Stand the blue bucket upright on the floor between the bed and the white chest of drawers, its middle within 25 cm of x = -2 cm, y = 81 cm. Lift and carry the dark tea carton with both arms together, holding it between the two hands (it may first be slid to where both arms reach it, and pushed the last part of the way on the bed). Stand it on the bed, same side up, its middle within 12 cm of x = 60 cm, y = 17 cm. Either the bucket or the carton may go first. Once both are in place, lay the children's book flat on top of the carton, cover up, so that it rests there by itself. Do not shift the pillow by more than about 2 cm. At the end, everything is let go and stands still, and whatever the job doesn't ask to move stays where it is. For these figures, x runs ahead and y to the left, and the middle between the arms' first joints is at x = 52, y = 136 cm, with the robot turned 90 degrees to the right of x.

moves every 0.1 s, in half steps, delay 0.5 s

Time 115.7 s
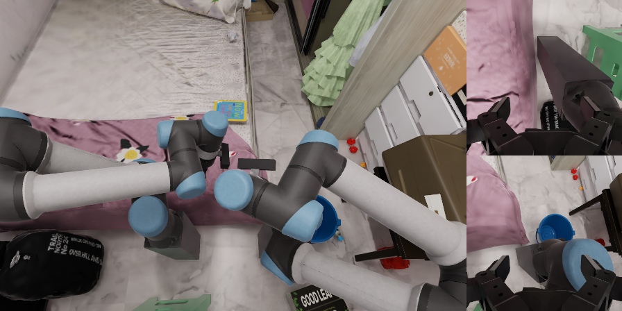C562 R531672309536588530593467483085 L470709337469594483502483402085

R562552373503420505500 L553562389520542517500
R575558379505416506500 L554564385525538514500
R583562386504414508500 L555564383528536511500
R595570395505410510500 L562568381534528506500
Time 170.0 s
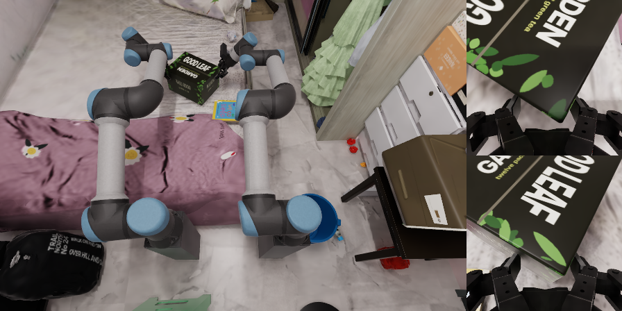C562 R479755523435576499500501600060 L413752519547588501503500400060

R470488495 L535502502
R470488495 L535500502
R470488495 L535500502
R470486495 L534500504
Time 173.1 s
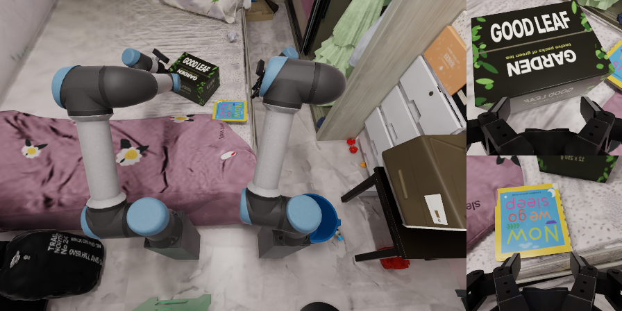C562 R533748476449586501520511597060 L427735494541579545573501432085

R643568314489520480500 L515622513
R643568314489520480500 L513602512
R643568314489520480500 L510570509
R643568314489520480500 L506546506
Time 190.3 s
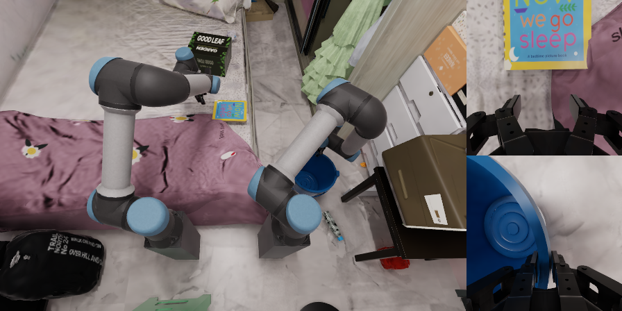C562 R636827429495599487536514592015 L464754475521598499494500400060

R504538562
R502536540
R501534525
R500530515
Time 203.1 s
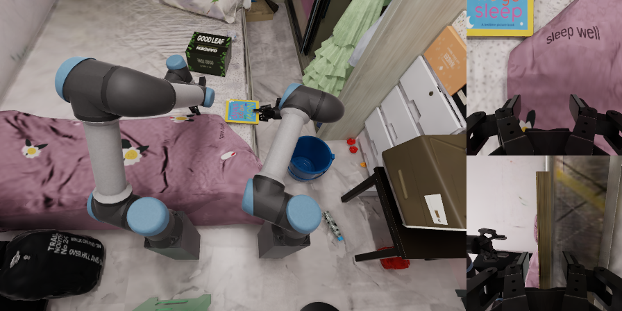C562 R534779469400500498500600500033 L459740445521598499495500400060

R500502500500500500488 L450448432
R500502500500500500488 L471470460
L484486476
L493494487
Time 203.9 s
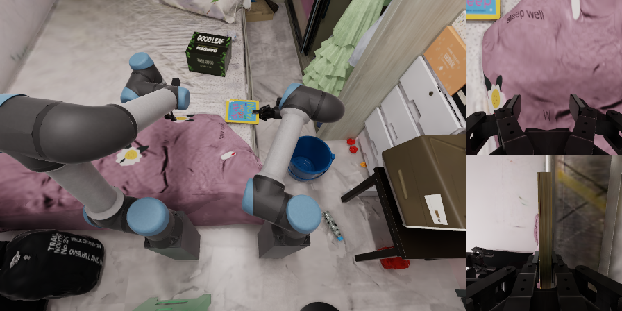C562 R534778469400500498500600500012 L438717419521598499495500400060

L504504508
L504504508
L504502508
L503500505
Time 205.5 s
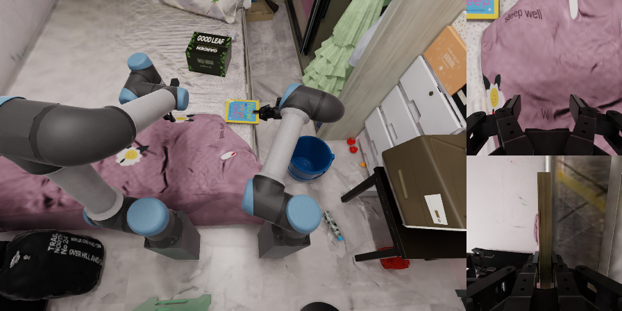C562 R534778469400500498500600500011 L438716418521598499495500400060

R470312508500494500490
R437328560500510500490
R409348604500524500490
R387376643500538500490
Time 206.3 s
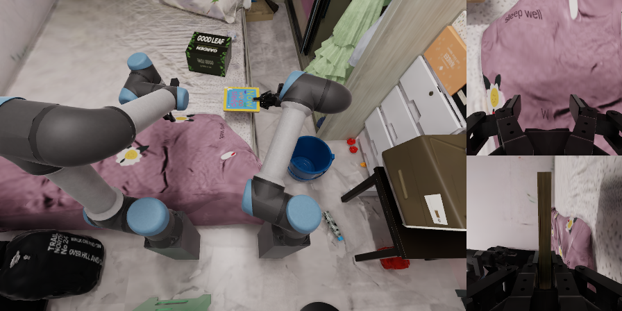C562 R531748470400499497499600499011 L438716418521598499495500400060

R368436698501568498490
R370438698502574501490
R370442698502580501490
R375452688502584501490
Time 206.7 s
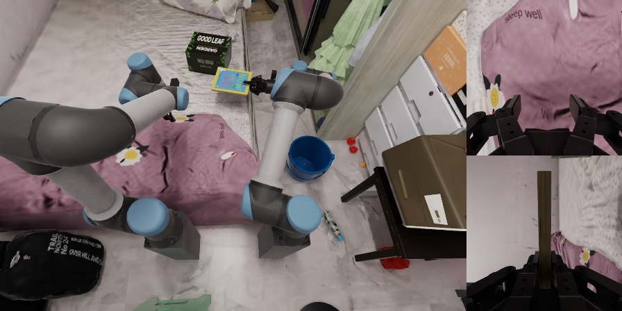C562 R517736489401499516499600499011 L438716418521598499495500400060

R381460677500588500490
R390470652500588500490
R399476632500590500490
R409486599500590500490
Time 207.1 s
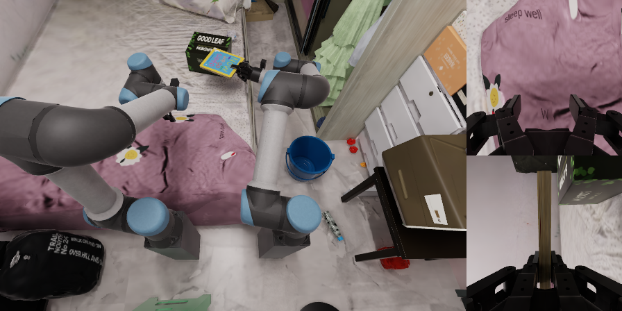C562 R502730513410500543500600499011 L438716418521598499495500400060

R416492577500590500490
R424502542500590500490
R430508516500590500490
R439518487500586500490
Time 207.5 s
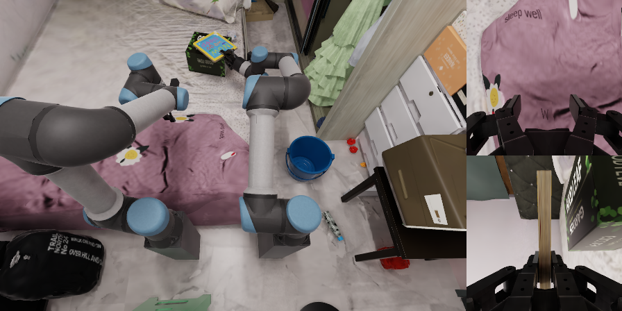C562 R487725535431500572500600500011 L438716418521598499495500400060

R445526466500582500490
R458544466500562500490
R467560471500546500490
R482564490500522500490
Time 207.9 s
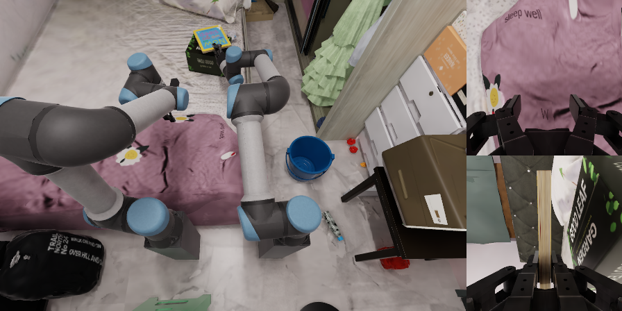C562 R477724546463500593500600500011 L438716418521598499495500400060

R493564510500502500490
R498552514
R498544512500494500490
R500532508
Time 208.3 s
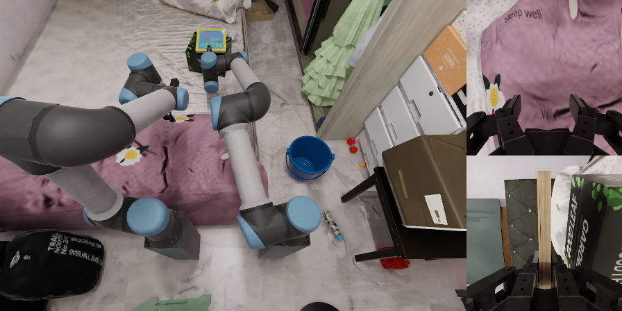C562 R471728544495500600500600500011 L438716418521598499495500400060

R499524504
R499518504
R499512502
R499508502
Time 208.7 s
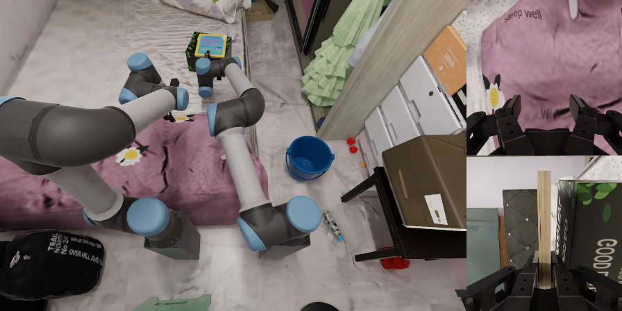C562 R470735544501501600500600499011 L438716418521598499495500400060

hold
hold
hold
R499496502
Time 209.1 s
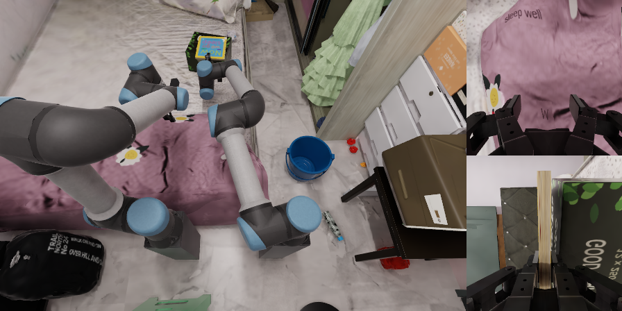C562 R470739545500501600500600499011 L438716418521598499495500400060

R499496502
hold
hold
R500500500500500500538
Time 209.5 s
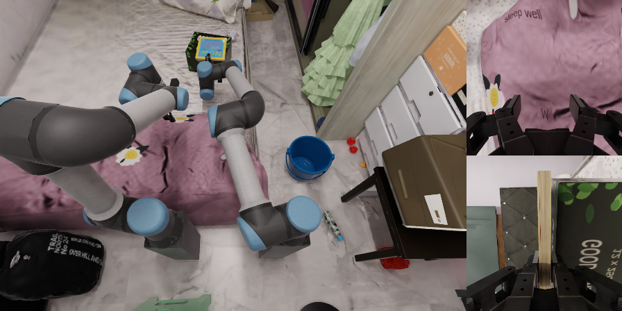C562 R470740545500501600500600499011 L438716418521598499495500400060

R500500500500500500538
R500500500500500500538
R500500500500500500538
R500500500500500500527
R500502500500500500512
hold
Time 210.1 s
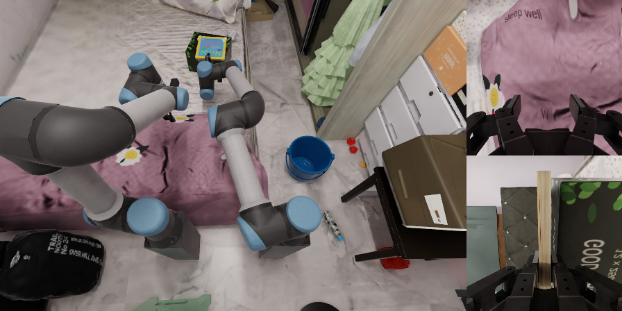C562 R470740545500500600500600500011 L438716418521598499495500400060

hold
hold
hold
hold
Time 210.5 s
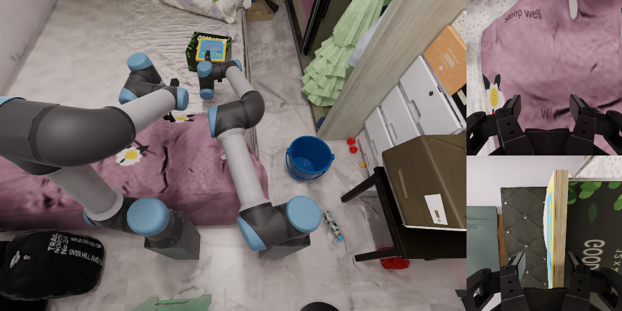C562 R470740545500500600500600500049 L438716418521598499495500400060

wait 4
R500498485
R500498473
R500498452
R499494437
R499490416
R497488401
R496488396
R496488396
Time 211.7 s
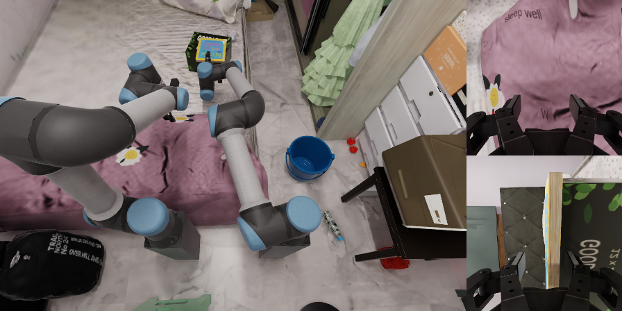C562 R470741544500501600500600499049 L438716418521598499495500400060

R497488422
R498488447
R497488468
R496488484
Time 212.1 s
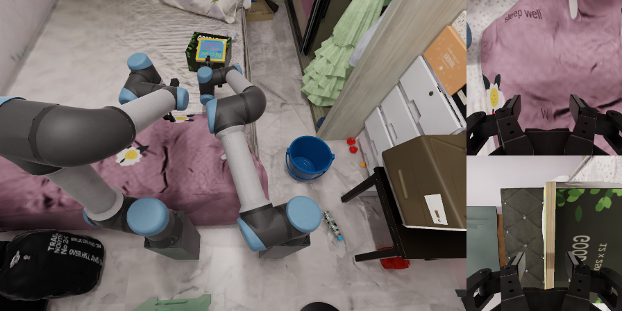C562 R470741535500501600500600499049 L438716418521598499495500400060

R496490492
R496492499
R497496503
R498498506
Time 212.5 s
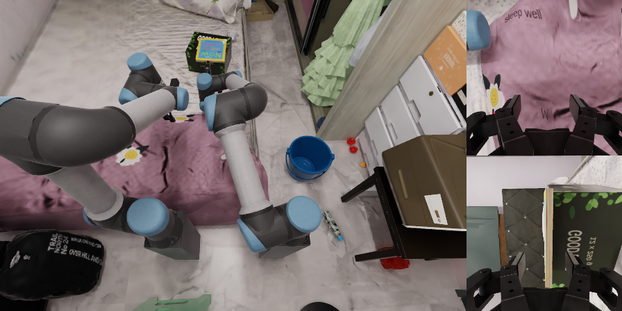C562 R471741525500501600500600499049 L438716418521598499495500400060

R500500506
R501502504
R501504504
R501508503
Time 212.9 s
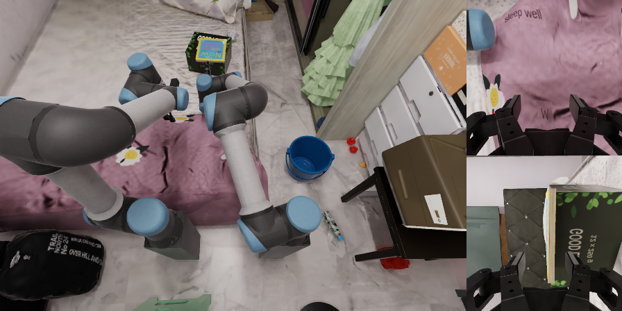C562 R470740523500500600500600500049 L438716418521598499495500400060

R502508501
R503508499
R503506499
R503504499
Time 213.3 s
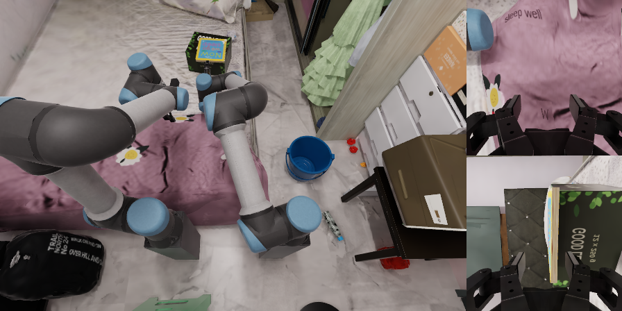C562 R470739524500500600500600500049 L438716418521598499495500400060

hold
hold
hold
hold
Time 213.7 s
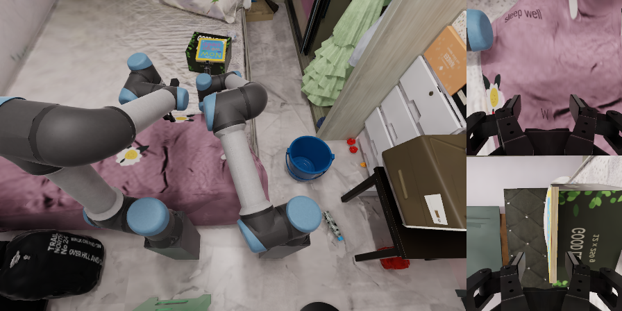C562 R470739524499500600500600500049 L438716418521598499495500400060

hold
hold
hold
hold
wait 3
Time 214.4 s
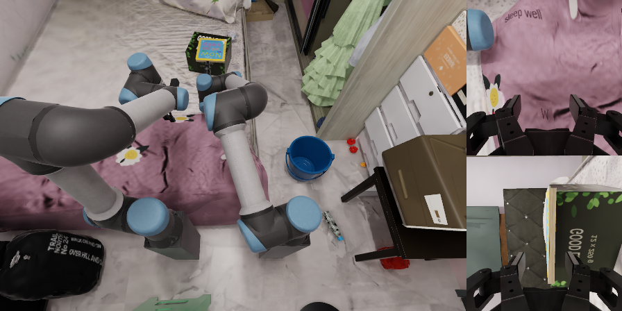C562 R470740524500500600500600500049 L438716418521598499495500400060

hold
hold
hold
hold
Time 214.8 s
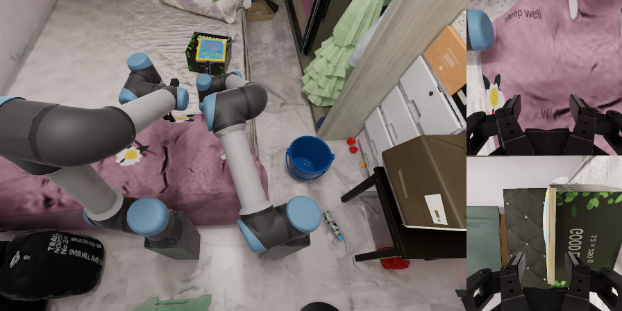C562 R470740524500500600500600500049 L438716418521598499495500400060

hold
hold
hold
hold
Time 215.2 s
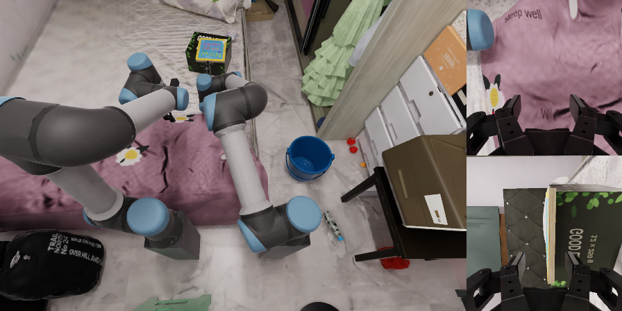C562 R470740524500500600500600500049 L438716418521598499495500400060

done
